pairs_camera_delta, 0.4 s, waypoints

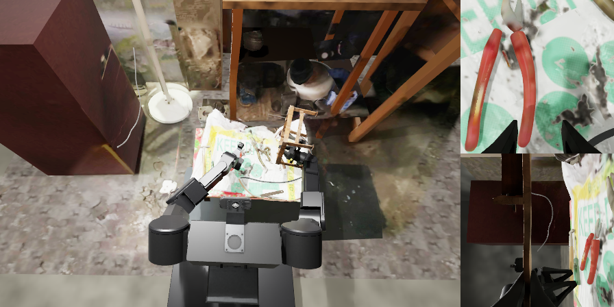R 271 -33 1294, -84 -46 28, 0 52 86, 3. L 34 51 1347, 24 14 96, 85 45 -27, 35. Camera 1262, 0 -51 -86

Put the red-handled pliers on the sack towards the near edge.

R: position x=+0 y=+0 z=+0 rotation rx=+0.1 ry=-0.1 rz=+0.0 grip=-3 | L: position x=+5 y=-16 z=+4 rotation rx=+0.4 ry=-1.3 rz=-1.5 grip=+1
